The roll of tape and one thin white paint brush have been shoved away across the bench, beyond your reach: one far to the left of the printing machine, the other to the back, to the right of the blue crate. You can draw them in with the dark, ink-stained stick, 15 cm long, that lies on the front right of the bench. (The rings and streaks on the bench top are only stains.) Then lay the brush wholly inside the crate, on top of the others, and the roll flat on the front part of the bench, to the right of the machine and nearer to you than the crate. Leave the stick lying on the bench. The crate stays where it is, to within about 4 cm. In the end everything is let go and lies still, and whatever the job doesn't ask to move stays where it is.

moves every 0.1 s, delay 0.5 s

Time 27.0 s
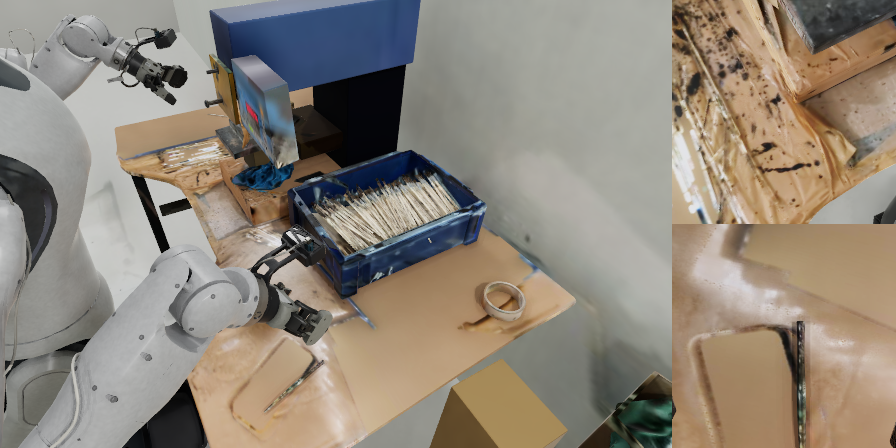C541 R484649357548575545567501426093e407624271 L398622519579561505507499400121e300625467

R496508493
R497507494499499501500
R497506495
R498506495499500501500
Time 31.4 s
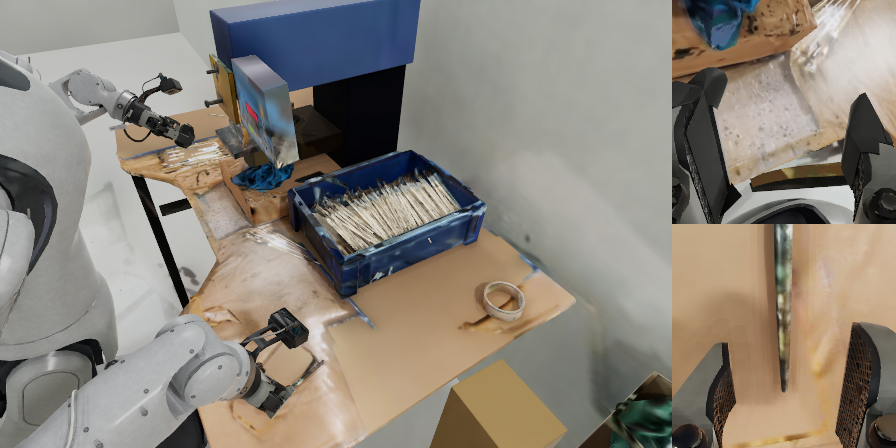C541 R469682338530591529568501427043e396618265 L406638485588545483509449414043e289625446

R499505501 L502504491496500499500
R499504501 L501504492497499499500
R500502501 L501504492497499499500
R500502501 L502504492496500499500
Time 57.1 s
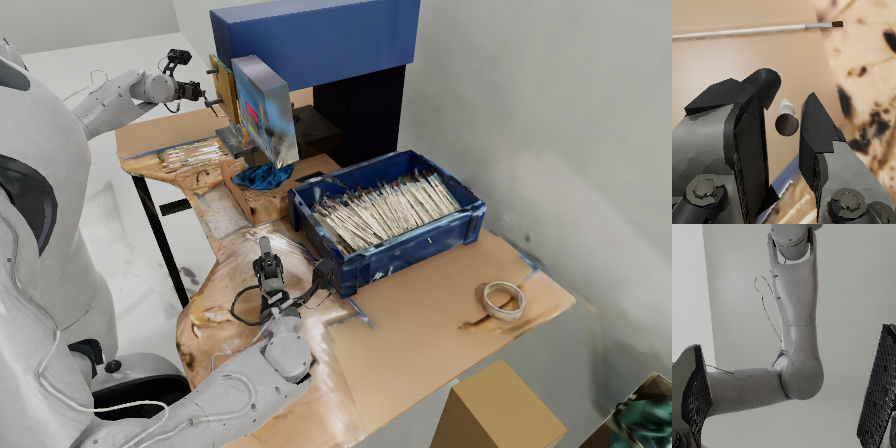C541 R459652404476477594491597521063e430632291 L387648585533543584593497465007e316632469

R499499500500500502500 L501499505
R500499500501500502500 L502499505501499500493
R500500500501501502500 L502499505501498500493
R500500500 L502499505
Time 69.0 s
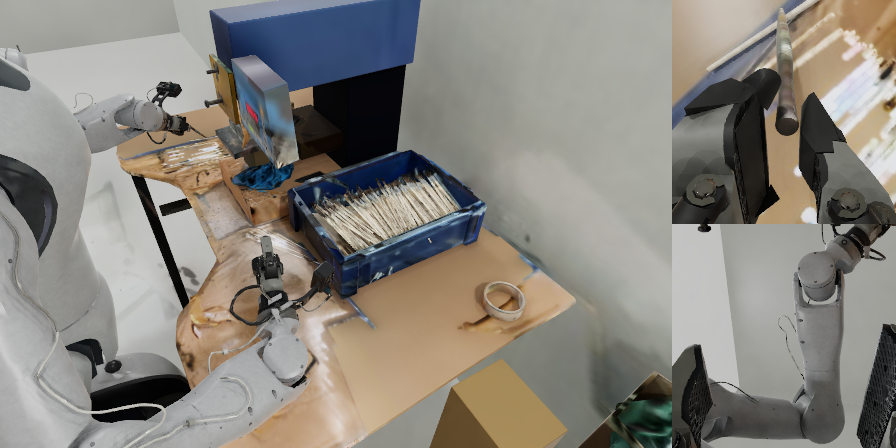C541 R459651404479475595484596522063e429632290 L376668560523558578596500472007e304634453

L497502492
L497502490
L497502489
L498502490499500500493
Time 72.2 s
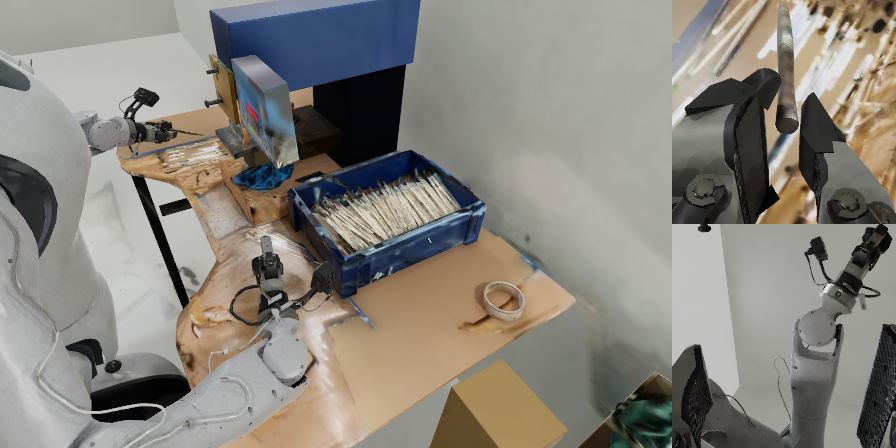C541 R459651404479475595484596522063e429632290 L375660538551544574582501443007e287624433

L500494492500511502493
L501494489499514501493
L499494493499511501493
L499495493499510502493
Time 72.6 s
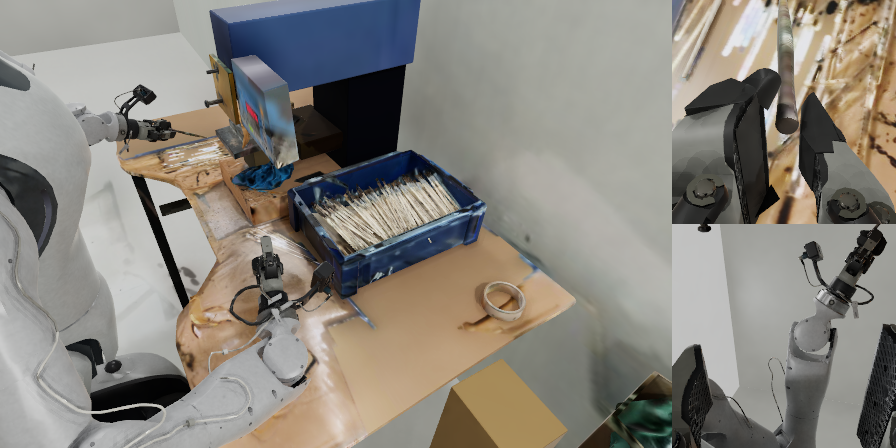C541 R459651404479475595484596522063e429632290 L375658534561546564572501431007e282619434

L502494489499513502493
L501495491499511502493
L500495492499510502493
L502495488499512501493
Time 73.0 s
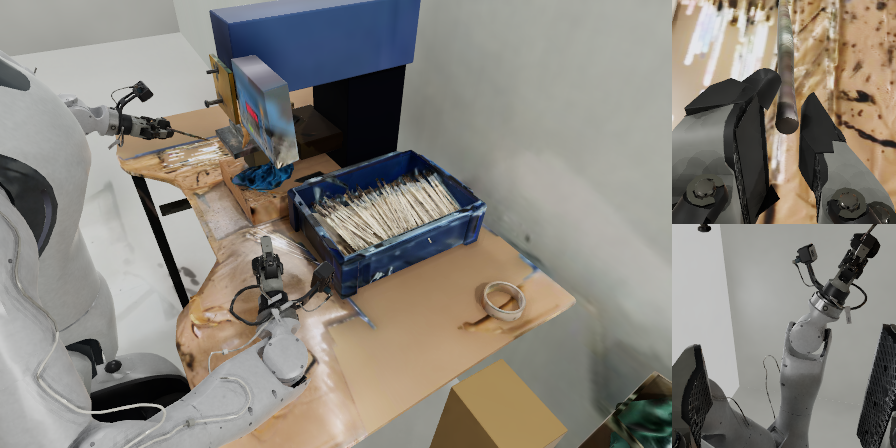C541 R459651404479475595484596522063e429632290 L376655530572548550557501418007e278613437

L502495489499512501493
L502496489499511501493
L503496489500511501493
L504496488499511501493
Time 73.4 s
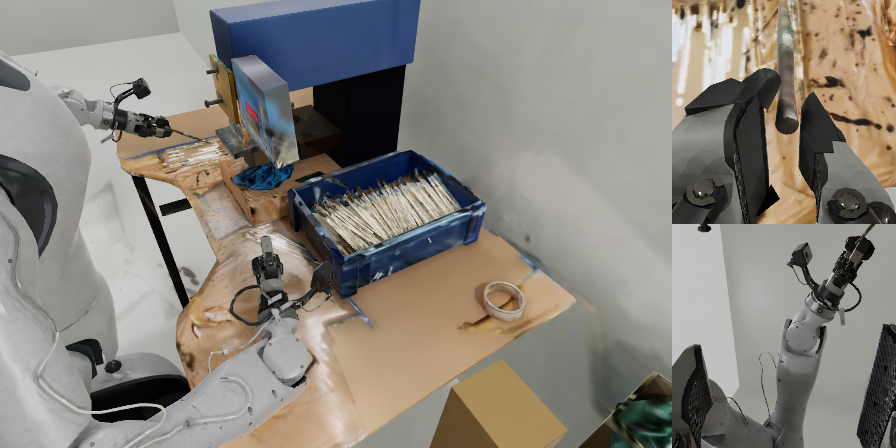C541 R459651404479475595484596522063e429632290 L377653525578550538544500410007e276609440

L503496491499508501493
L504498490499506500493
L505499488499507500493
L506498486499508500493
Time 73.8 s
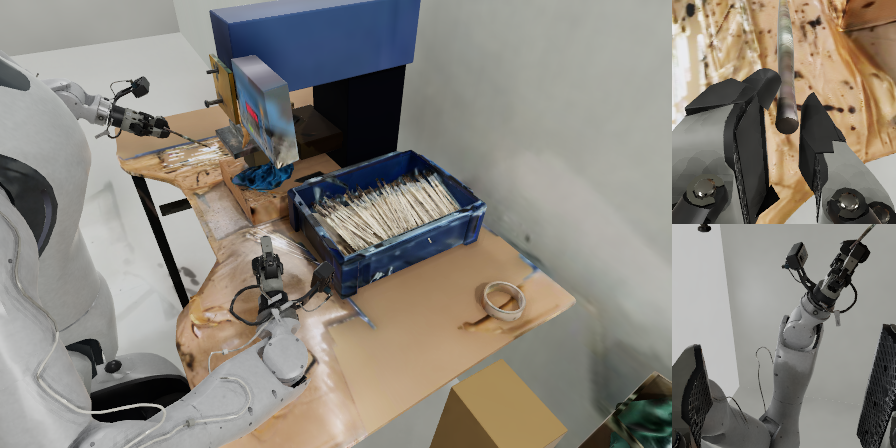C541 R459651404479475595484596522063e429632290 L378651519583551523528499404007e275605443

L506498486499507500493
L506498487498507500493e498488511
L505498491499505500493e497487511
L504501491499504500493
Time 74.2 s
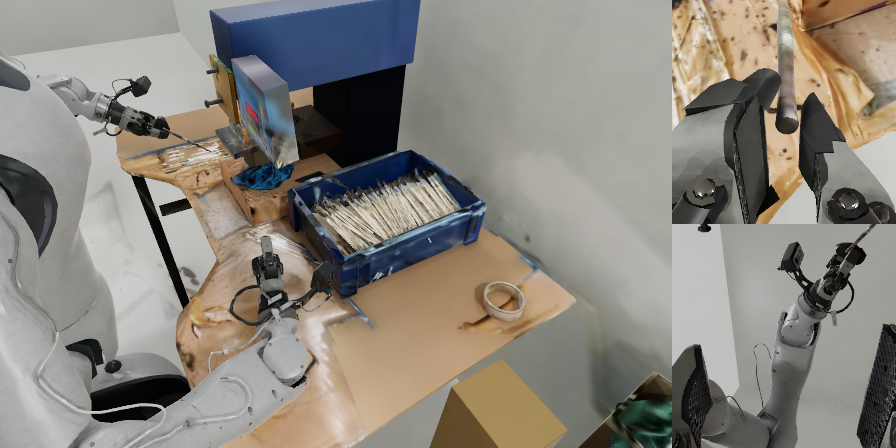C541 R459651404479475595484596522063e429632290 L380649515585551513516498401007e274603446

L505500489499504500493
L507500485499505499493
L508500484499505499493
L508500485498505499493e499488509
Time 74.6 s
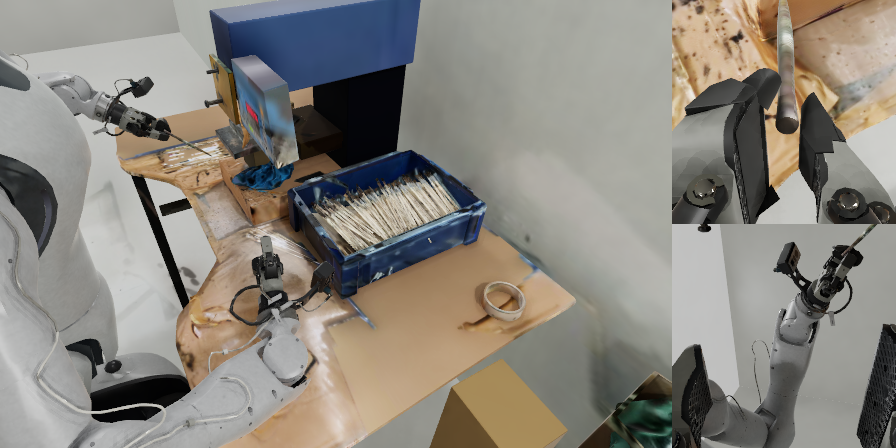C541 R459651404479475595484596522063e429632290 L383648509586551503506495400007e274600449

L509499485498505499493e499486512
L507501485499505500493
L506500487499504500493
L507500487499504500493
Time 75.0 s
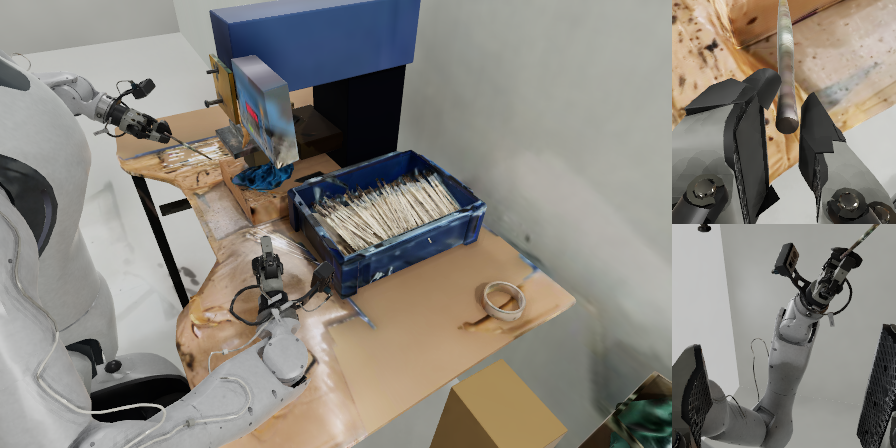C541 R459651404479475595484596522063e429632290 L384648504586550497501494400007e274598451

L508500485499505499493
L508500484498505499493e501490510
L508499485498505499493e501488512
L507501484499505500493
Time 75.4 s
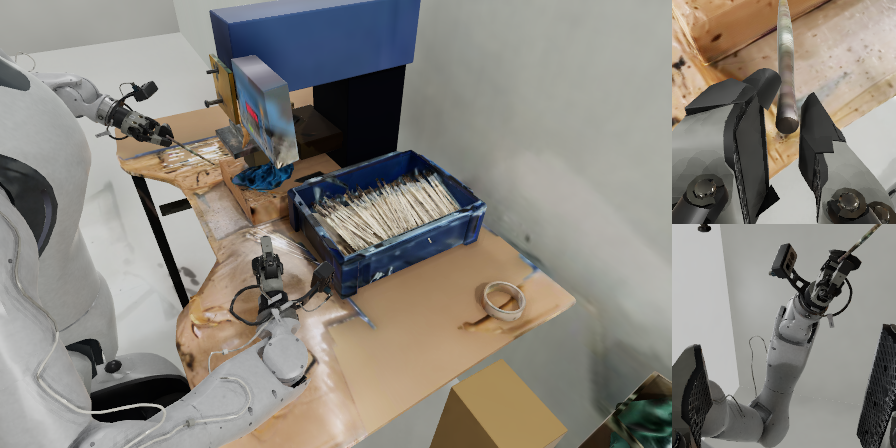C541 R459651404479475595484596522063e429632290 L387648499587549492495492400007e273595454

L507500484499505499493
L508499484498505499493
L508499487499504499493e502492511
L508499487499504499493e502491512
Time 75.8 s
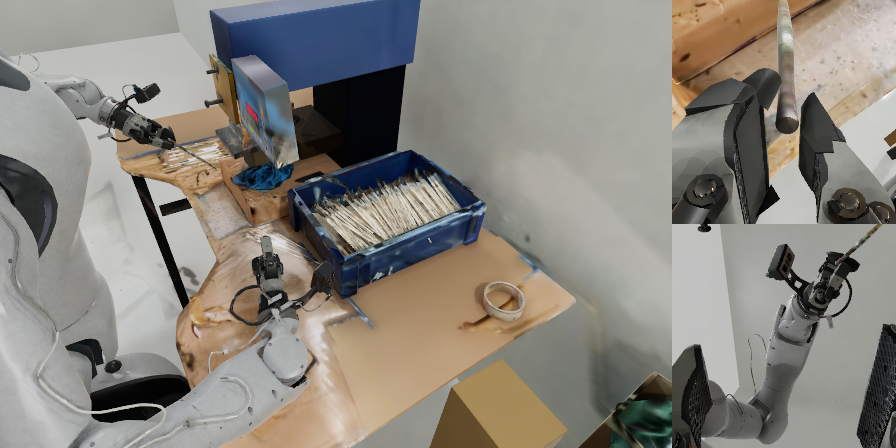C541 R459651404479475595484596522063e429632290 L390647494587547485488490401007e274594456

L506501485499505500493
L507500485498505500493
L508500484498504499493
L509499484499504499493
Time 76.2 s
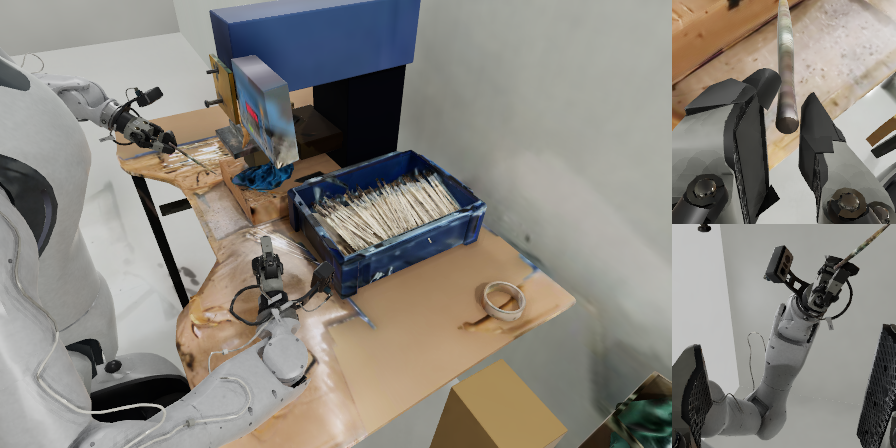C541 R459651404479475595484596522063e429632290 L392647489587546480483489402007e274592459

L509499485499504499493e504495511
L509498486499505499493e505493513
L506501486499504499493
L506500486499503499493
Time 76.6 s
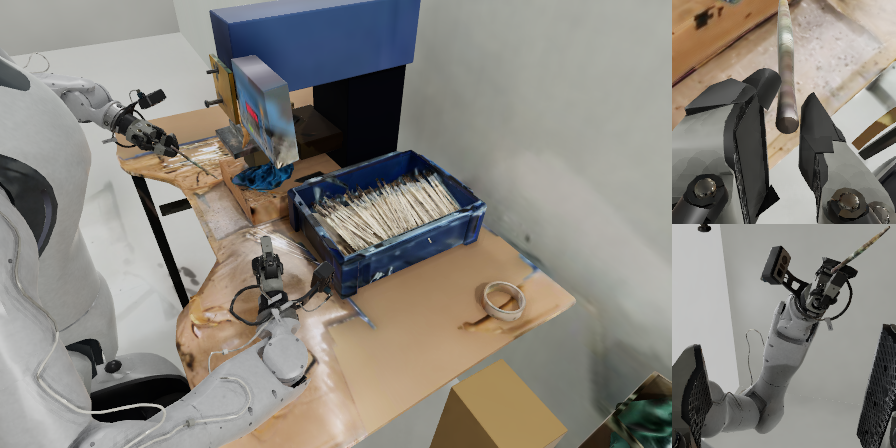C541 R459651404479475595484596522063e429632290 L395647484586545474478487403007e275590462

L508499486498503499493
L509498486498504499493
L509499486499504499493
L509498486499504498493
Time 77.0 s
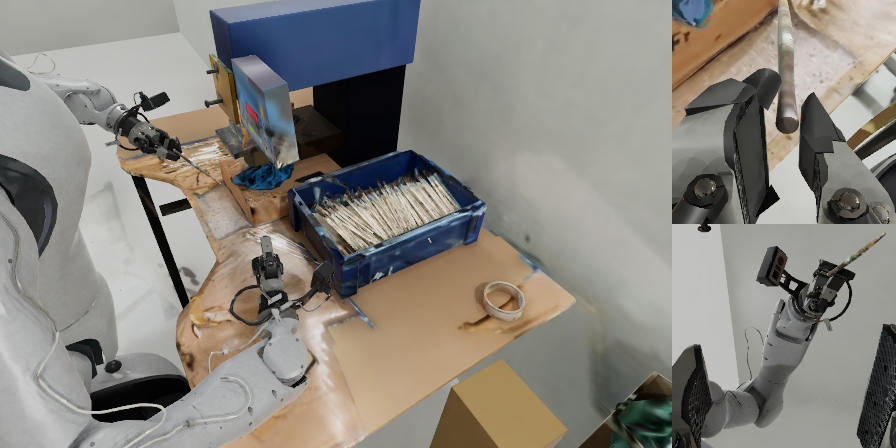C541 R459651404479475595484596522063e429632290 L398646478585543468472486405007e277589466

L509498485499504498493e506495512
L508499485499503499493e507494512
L506501486499503500493
L506500486498503499493
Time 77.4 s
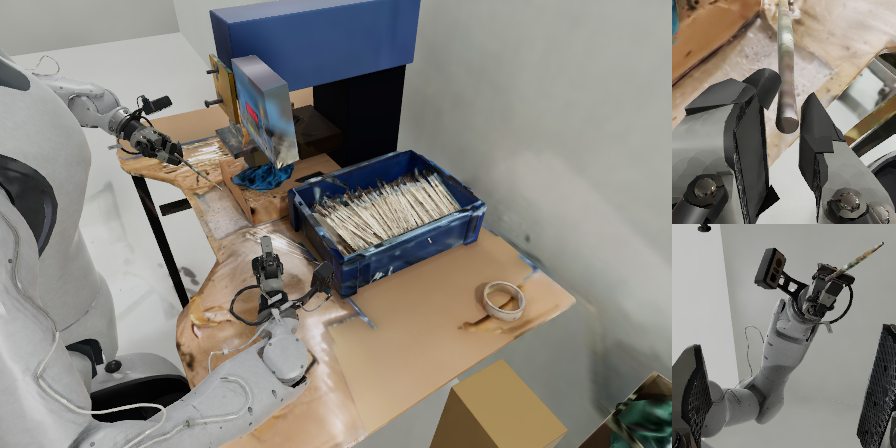C541 R459651404479475595484596522063e429632290 L401646473584541464468484407007e278589469

L508499486498503499493
L509499486499503499493
L509498486499503498493
L508498485499503498493
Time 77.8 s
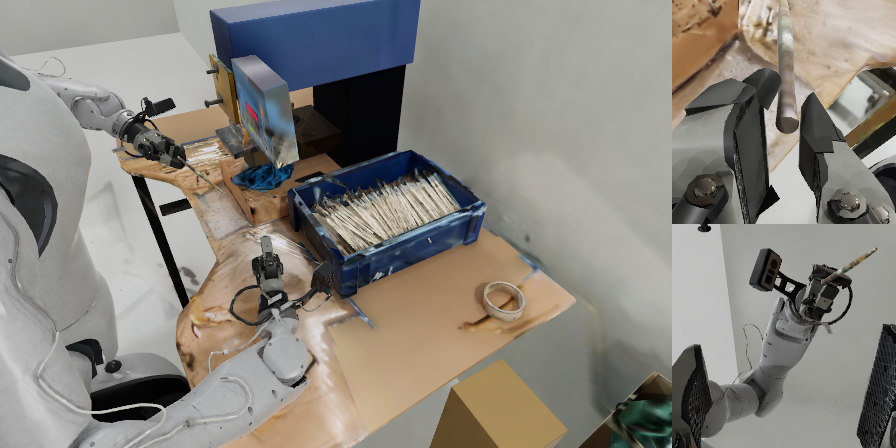C541 R459651404479475595484596522063e429632290 L404646468583539460464483408007e280588472

L508499485499503499493
L509499485498503499493
L508498487498502499493
L507499488499502499493
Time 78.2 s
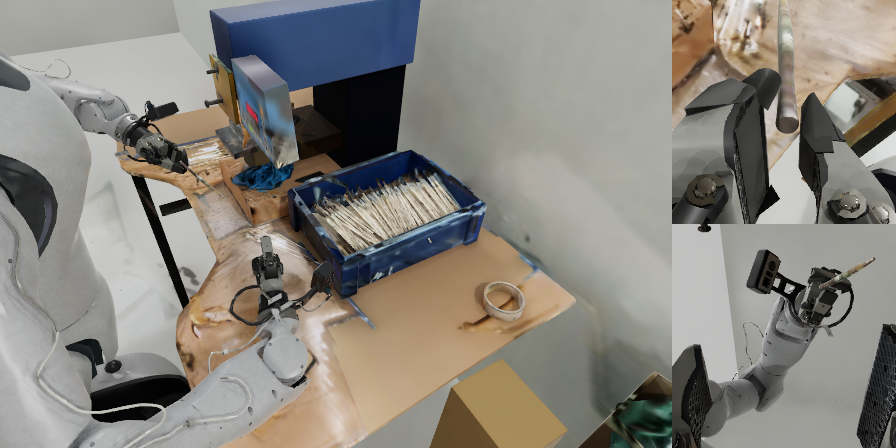C541 R459651404479475595484596522063e429632290 L406646463582537456461481410007e283588475

L508498487499502498493
L509498485499502498493
L509499485498502499493
L508499485498503499493
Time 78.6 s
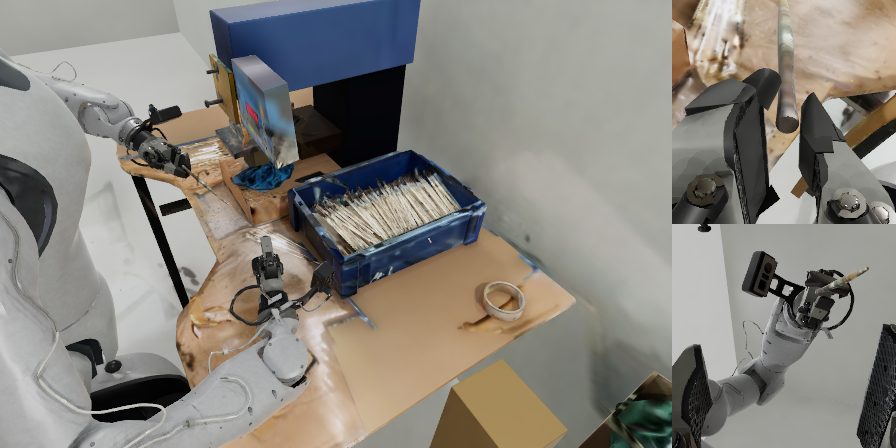C541 R459651404479475595484596522063e429632290 L410645457581535453457480412007e286588479

L508498486499503498493
L508499486499502498493e510503508
L507499488e508503507
L507498487499502499493
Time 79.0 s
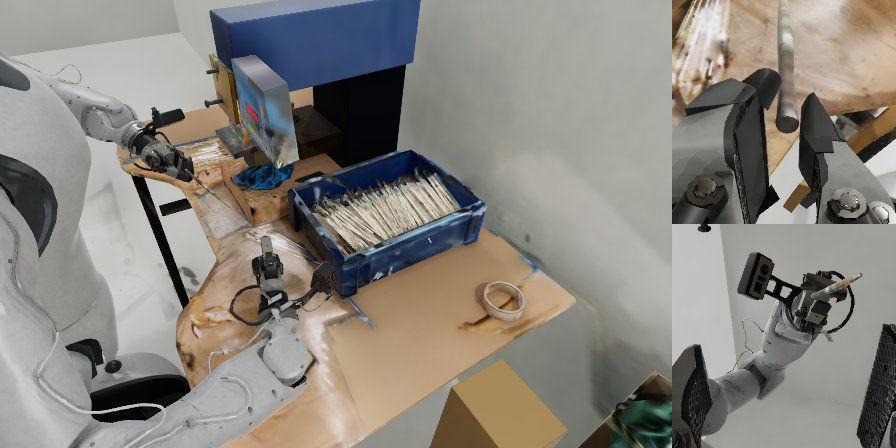C541 R459651404479475595484596522063e429632290 L412645453581532451455479413007e289588482

L508498486498502499493
L508498486498502499493
L508498486499502498493
L509498486499502498493
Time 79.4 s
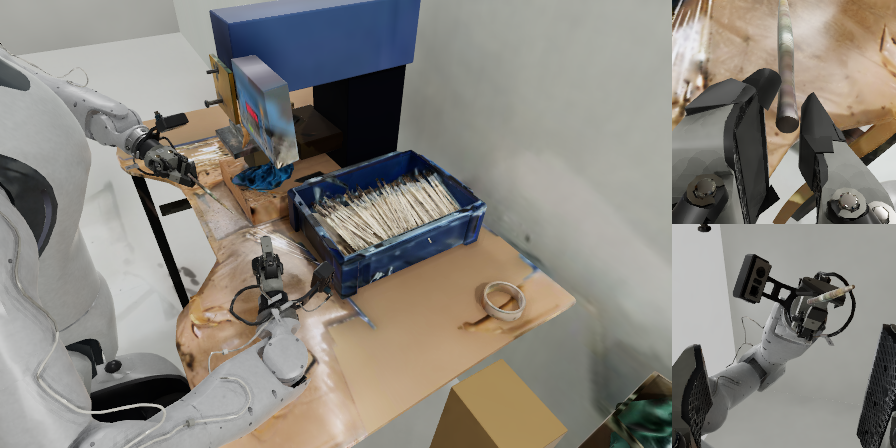C541 R459651404479475595484596522063e429632290 L415645448580530448453478415007e293588486

L509498486498502498493
L509498487498502498493
L508498489
L508499490499501499493
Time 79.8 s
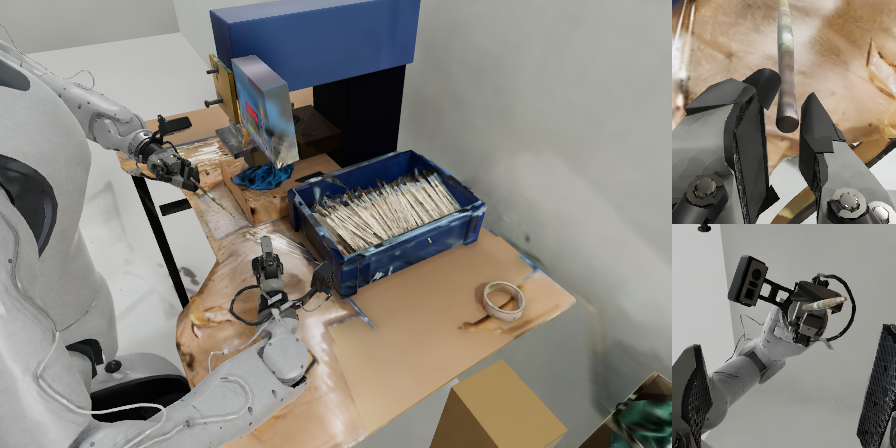C541 R459651404479475595484596522063e429632290 L419644442579527446451477416007e297590489

L509499488
L510500487499502498493
L510499488
L510500489499501499493
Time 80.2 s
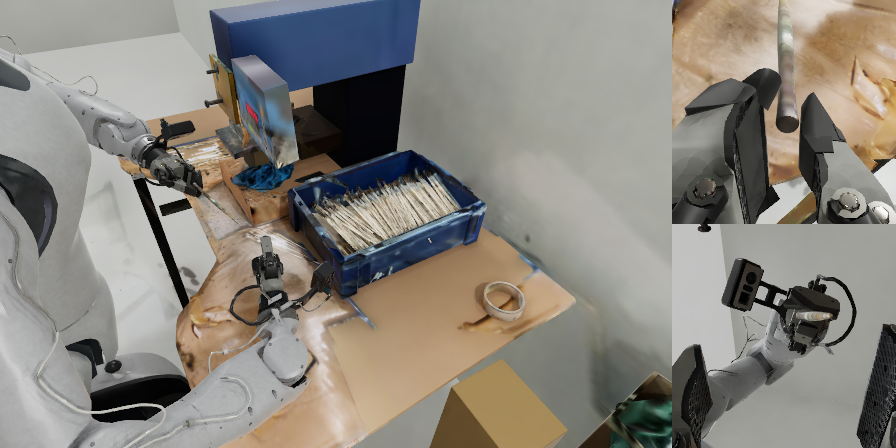C541 R459651404479475595484596522063e429632290 L422644437579524443448475418007e299597488

L509499489
L509500490499501499493
L507500492e504515493
R498499502 L506501494
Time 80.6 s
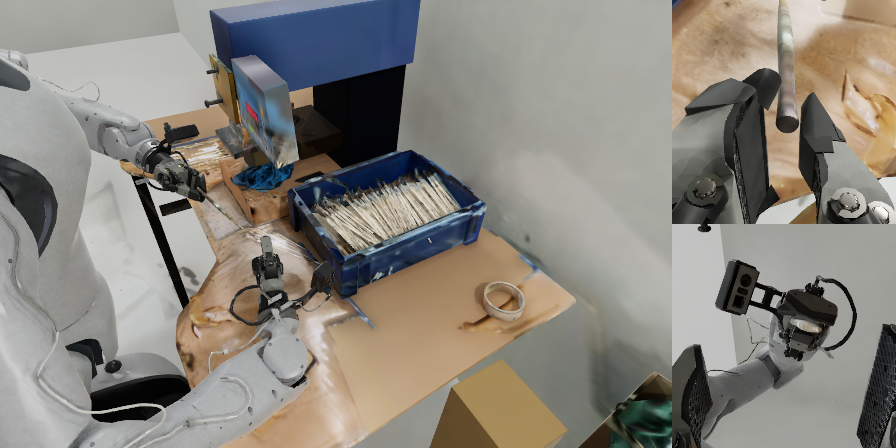C541 R459651404479475595484596522063e429632290 L425644432578522441446475420007e300604486

R496499504 L507502494
R495499504 L507502494
R494500504 L507502495
R494499504 L506502496
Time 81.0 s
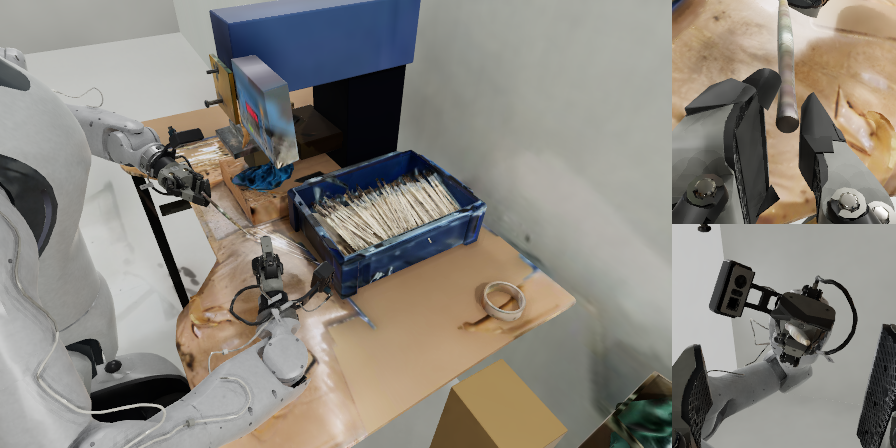C541 R459651404479475595484596522063e429632290 L428644429577521440445474420007e302610484

R494499503 L506502496
R495500503 L505502497
R496500502 L505502497
R496500503 L505502497
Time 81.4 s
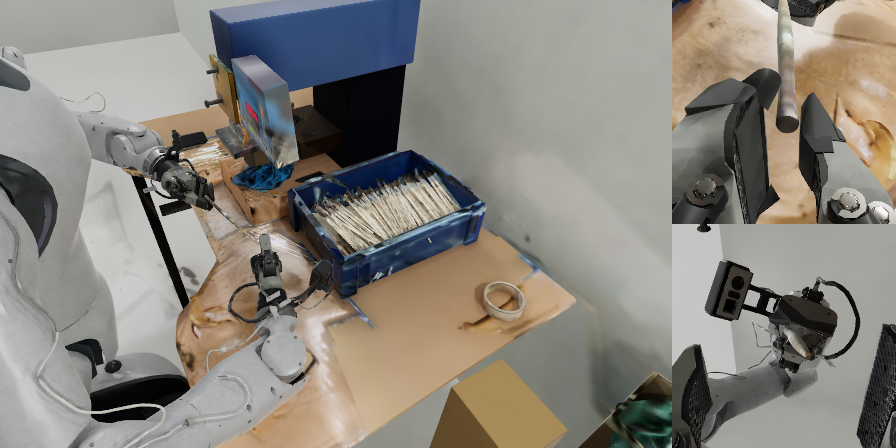C541 R458650405479475595484596522063e429632290 L431644426577520440445474421007e304615481

R496500503 L504501497
R496500502 L504502497
R496500502 L504502497
R496500502 L504502497
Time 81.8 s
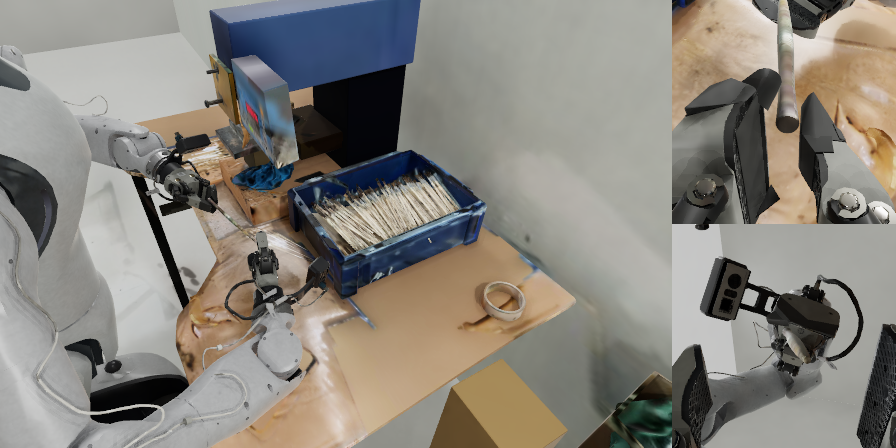C541 R457650406479475595484596522063e428632290 L432645425577520440445474421007e305617480

R496500503 L504502498
R496500503 L505502497
R496500503 L505501497
R496500503 L504501497
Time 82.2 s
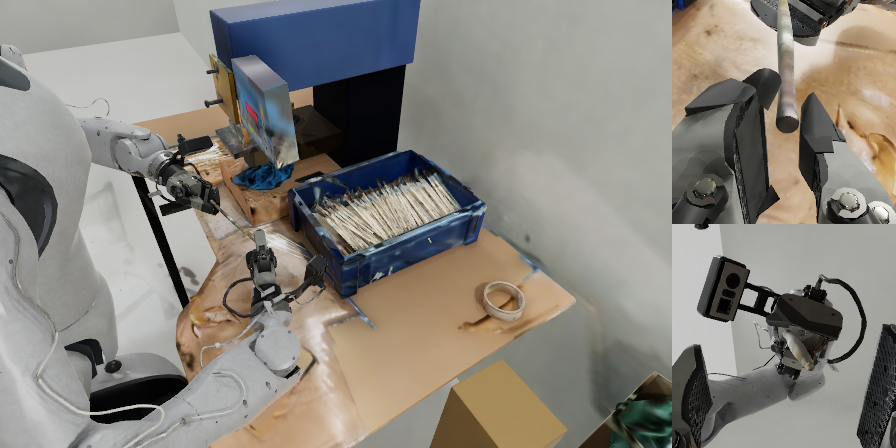C541 R456650407479475595484596522063e428633290 L434645423577520440445474421007e307619479

R496500502 L503502499
R497500501 L502501499
L501501500
hold
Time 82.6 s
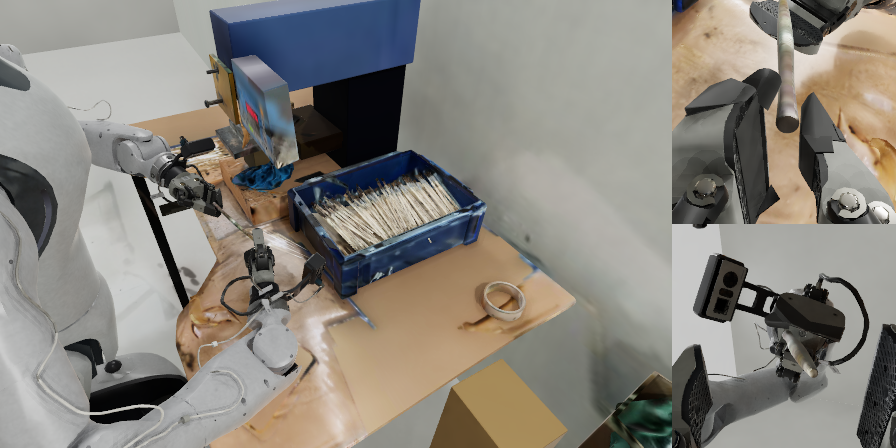C541 R455649408479475595484596522063e428633290 L435646422577520440445474421007e308621479

hold
hold
hold
hold
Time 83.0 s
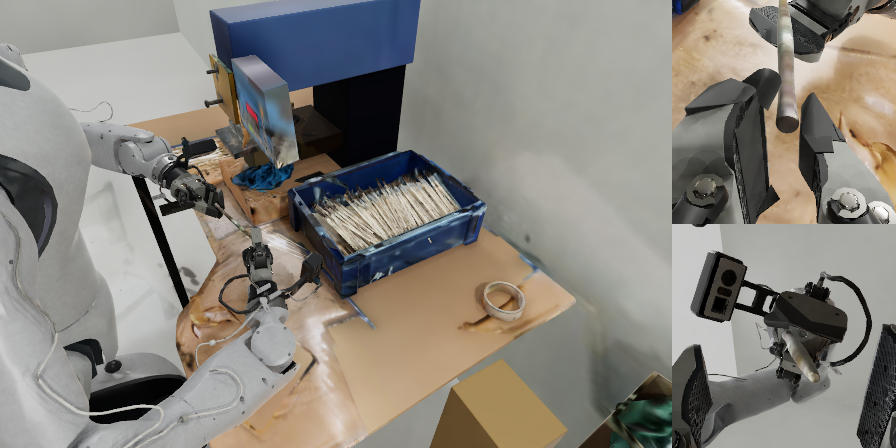C541 R454649408479475594484596522063e428633290 L436646422577520440445474421007e309622478

hold
R500501500500500500460
R500501500500500500460
R500500500500500500460
R500500500500500500467
R500500500500500500479
R501499500501501500494
hold
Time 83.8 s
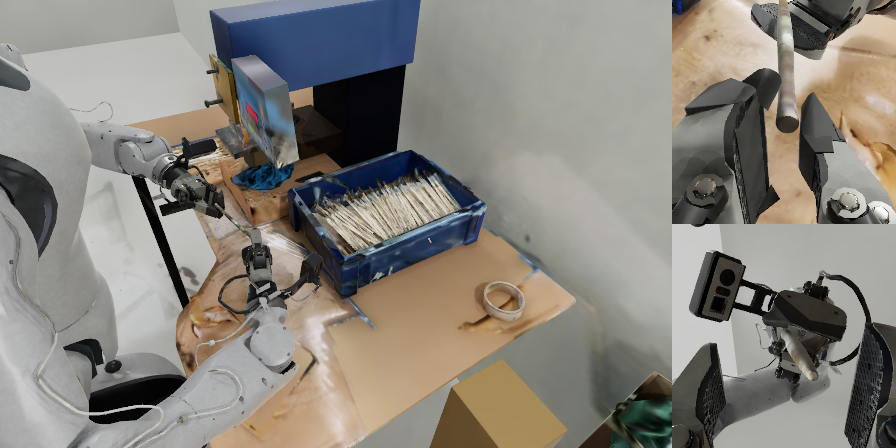C541 R454649408479475595484596522042e428633290 L436646422577520440445475420007e309622478

hold
hold
L500500500500500500536
L500500500500500500536
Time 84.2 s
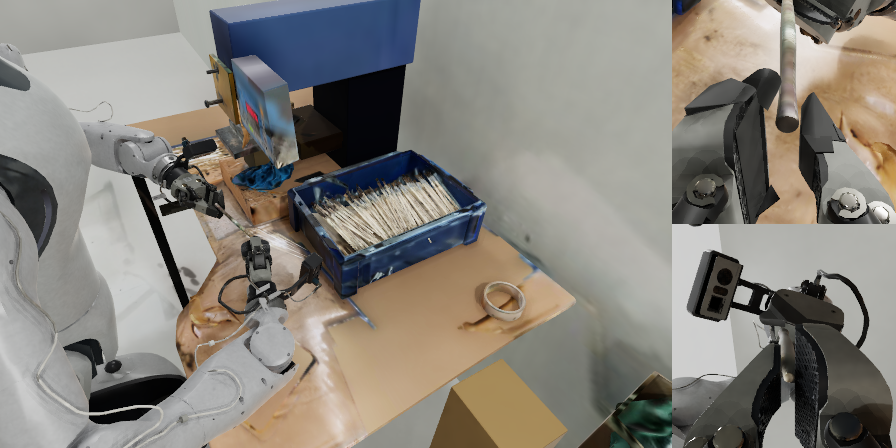C541 R453650408479475595484596522005e427633290 L436646422577520440445475420007e309622478

L500500500500501500528
L500500500500501500508
hold
hold
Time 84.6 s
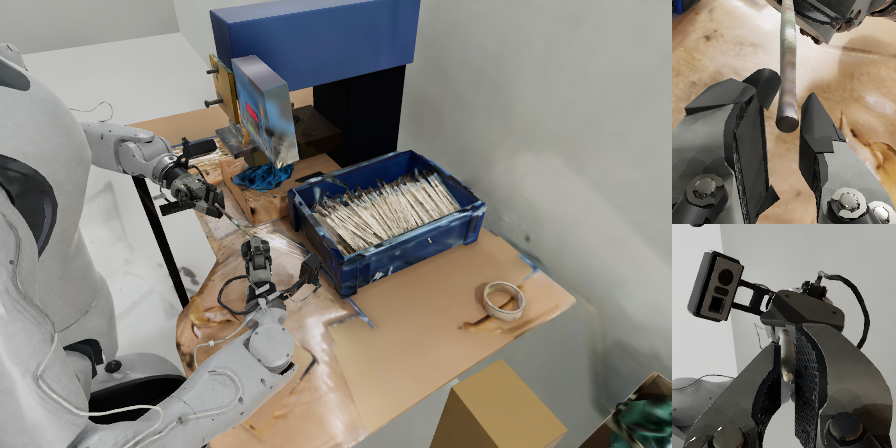C541 R453650408479475595484596522005e427633290 L436646422577520440445475420011e309622478

hold
R505501496 L496499503499499500500
R509502492 L493499507
R512503491499500499496 L491498509498498501500
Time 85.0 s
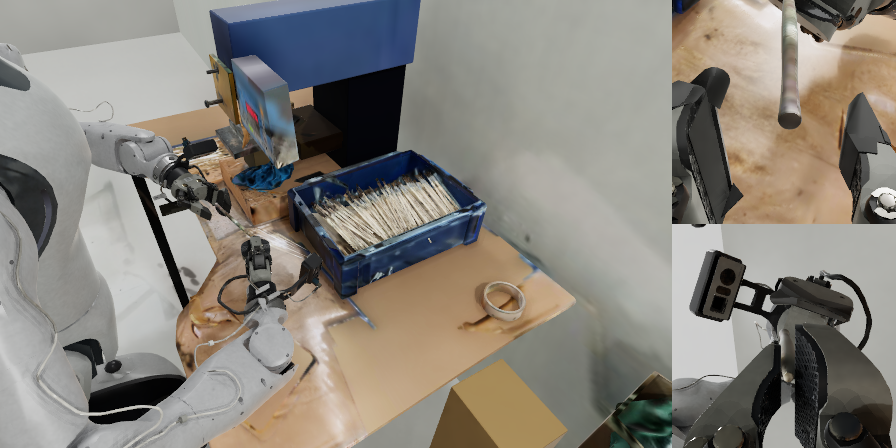C541 R454649408479475595484596522005e427633290 L436646422577521440445475421041e309622478

R513503491 L491497509
R513503490499501498496 L491498508499498501500
R513503490 L492498508499498501500
R510502492 L494498506
R510500492497502497496 L495499508498497501500
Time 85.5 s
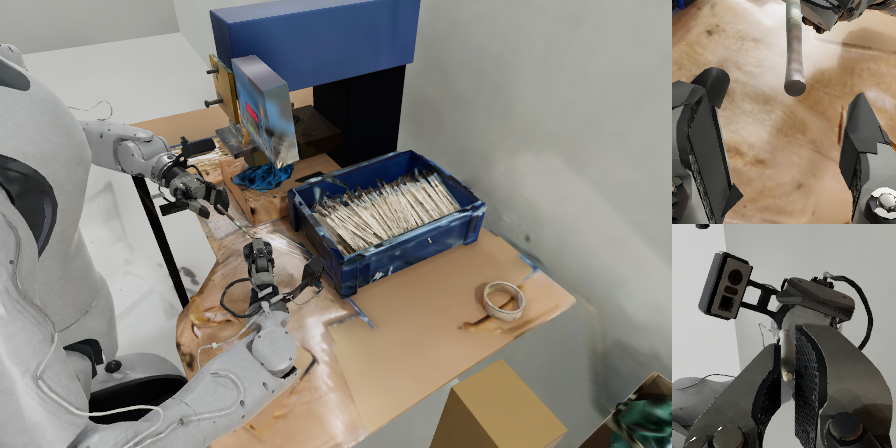C541 R456650406480475595484596522005e428633290 L434646424578520440446473420041e307619479

R511499491496503495496 L494500510496496502500
R512498489496503494496 L493501512496496503500
R511499489496504494496 L493501512497496503500
R510499489496504495496 L494501511497495503500
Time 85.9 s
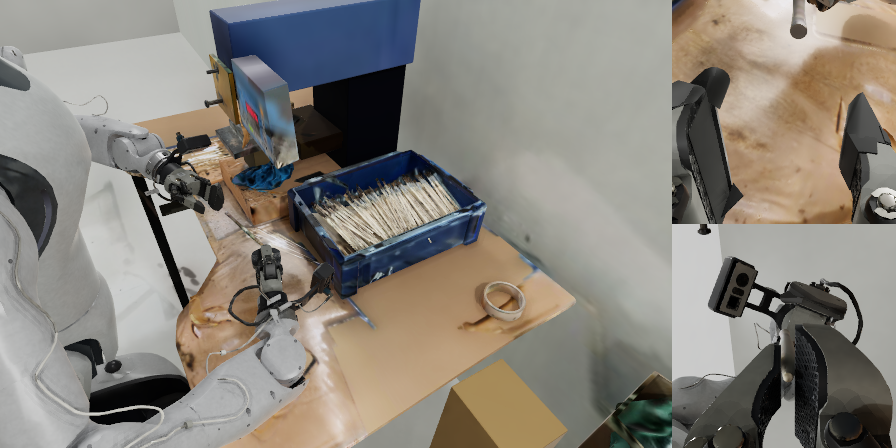C541 R460651403480475595485596522005e428632289 L432646427579520442448471420041e304615481

R509499489495504495496 L494501511496495503500
R510498489495504494496 L493501512496496503500
R510497489495504493496 L493502513496495503500
R511498489495504493496 L493502512496495503500e490492497
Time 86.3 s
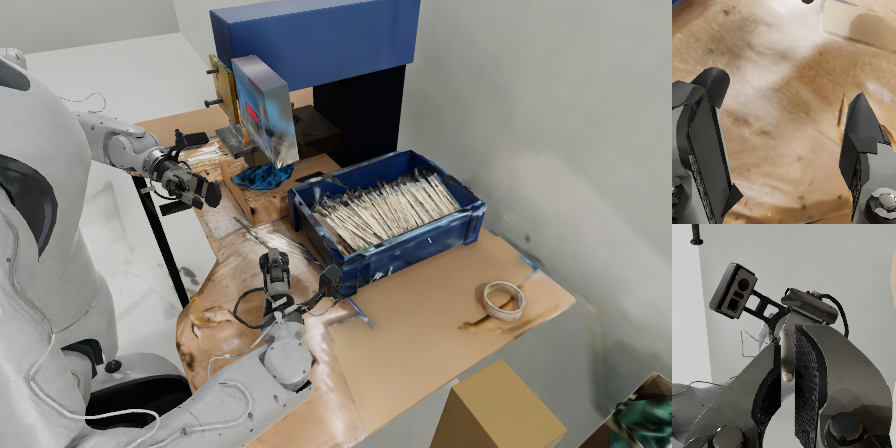C541 R464651400483481597492598518005e429629286 L429646431581520445453466419041e301612482

R506498492496503496496 L495501507498497502500e493496496
R507498492496503496496 L495500508498497502500
R508499491495504494496e497491490 L494500510496496502500
R511498489495505493496 L493501512496495503500
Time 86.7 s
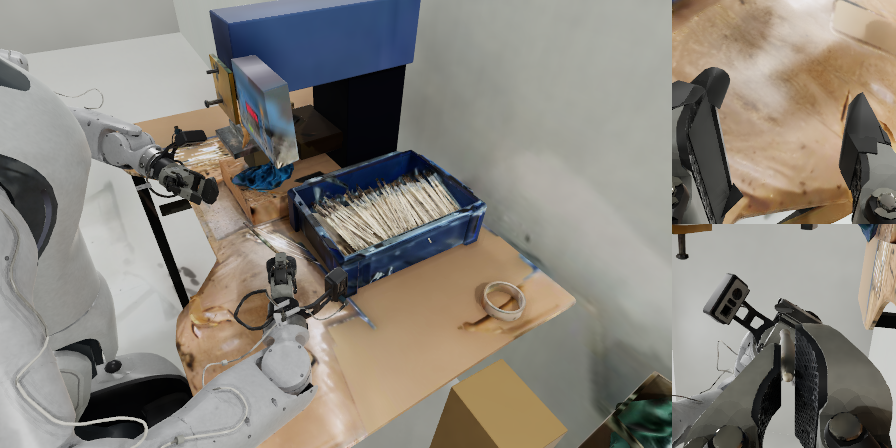C541 R469650396488488599501599512005e430624281 L427647436583521449460459418041e298607482

R509497489495504494496 L493502512496495503500
R506499492496502496496 L495501508498497502500
R506499492496503496496 L495501508498497502500
R508499491496504495496 L494501511497496503500
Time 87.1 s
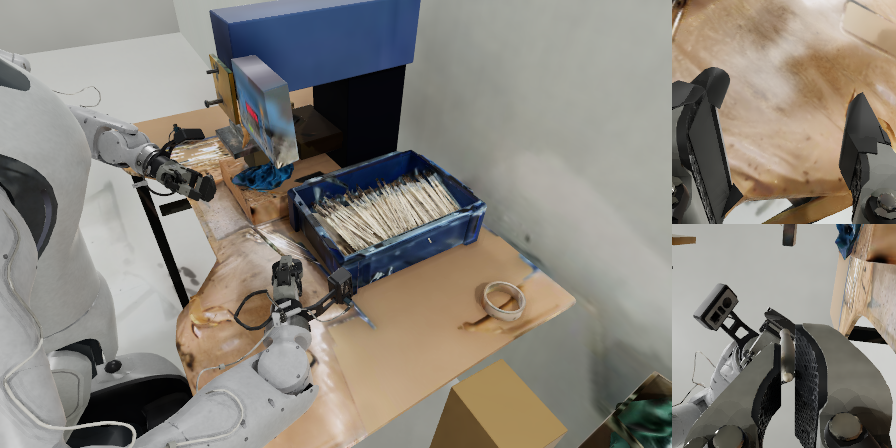C541 R472649393493494600508599506005e430620277 L425647440585522452466455418041e296605482

R510498490495504494496 L493501512496495503500
R511498489495504493496 L493501512496495503500
R506498492496503495496 L495501508498497502500
R506499492496503496496 L496501508498497502500
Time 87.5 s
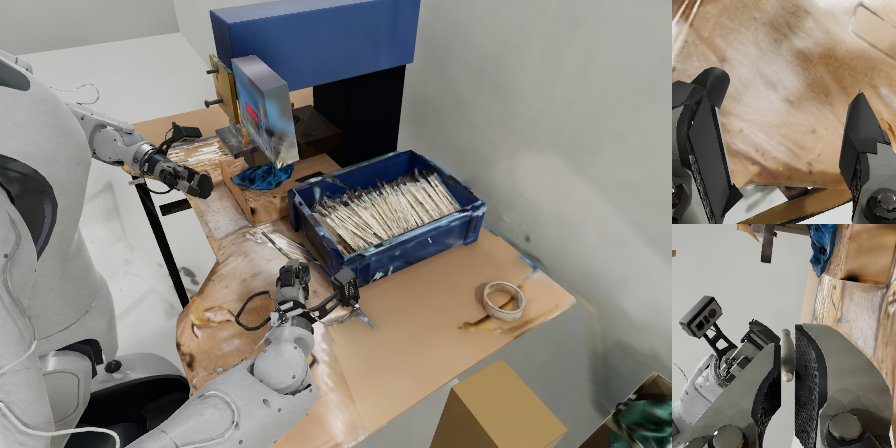C541 R476648390499500600516599500005e429616274 L423648445587523456472450418041e294601482

R507499491495503495496 L495501510497496502500e493497494
R510498490494504494496 L493501512497495503500e491496493
R510498490495505494496 L493501513497495503500
R506499493497503496496 L495500508498497502500
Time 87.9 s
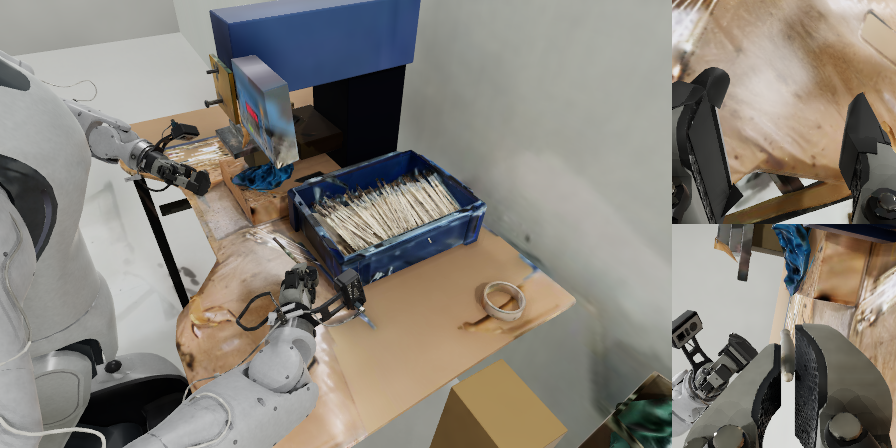C541 R480647386506505600524597494005e429611271 L420649449588525460479445419041e292597482

R505499493496502496496 L495501508498497502500
R508498491495503494496 L494501510497496502500
R510497489494504493496 L493501512497496502500
R510498489494505494496 L493501513498496502500
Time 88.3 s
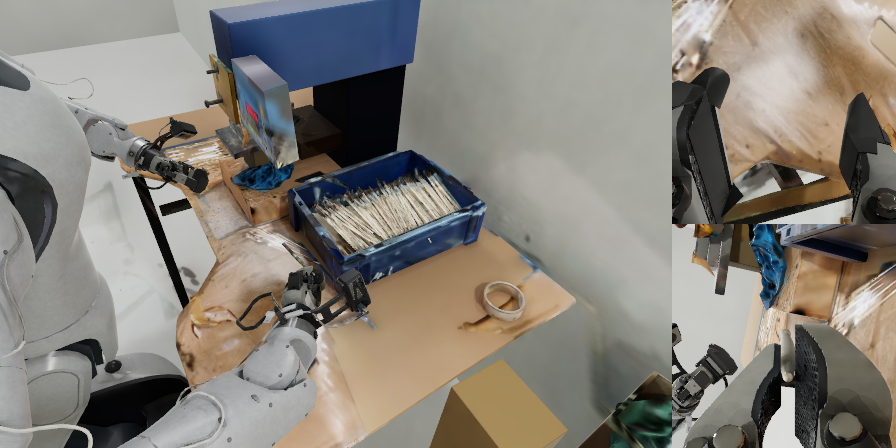C541 R485646383514511598531594485005e429606268 L418650455590527465487440421041e289595481

R506499493496503496496 L495501509499497502500
R505500493496502496496 L495501509499497502500
R509499492495504495496 L495501512499496502500
R511498490495504494496 L494501513499495502500
